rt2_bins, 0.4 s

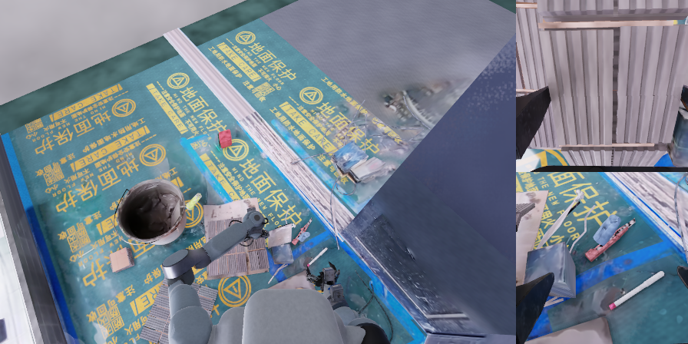R 288 -206 222, 78 14 -61, 16 -99 -2, 101. L 434 80 85, 0 0 -100, 17 -99 0, 97. Camera 57 42 1520, 48 2 -88, 0 -100 -2

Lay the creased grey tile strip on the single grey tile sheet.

0 128 128 128 128 128 128 0 107 151 129 128 128 128 113
